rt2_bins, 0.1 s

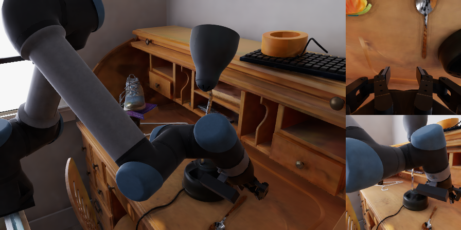R 565 -417 128, 57 10 -81, -19 98 -1, 46. Camera 68 -836 622, 48 78 -41, 85 -52 0

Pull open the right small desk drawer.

0 136 123 135 128 125 124 116
